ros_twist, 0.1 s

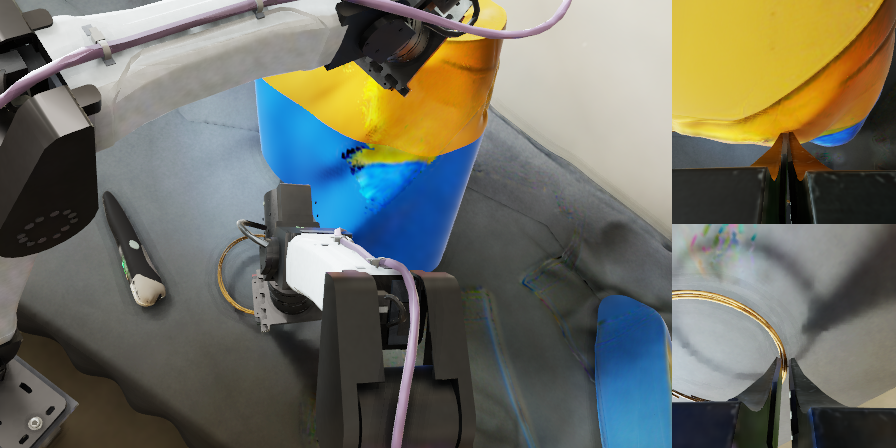R 282 12 56, 18 -15 -97, -74 -67 -3, 6. L 485 63 376, 75 -8 -66, -11 -99 -1, 0. Camera -1 -6 875, 49 2 -87, 54 -80 28

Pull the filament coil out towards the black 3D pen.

right_twist: {linear: {x: -0.033, y: 0.068, z: 0.006}, angular: {x: 0.00, y: -0.02, z: -0.03}}
right_gripper: {position: 0.000}
left_twist: {linear: {x: 0.000, y: 0.000, z: 0.000}, angular: {x: 0.00, y: 0.00, z: 0.00}}
left_gripper: {position: 0.000}
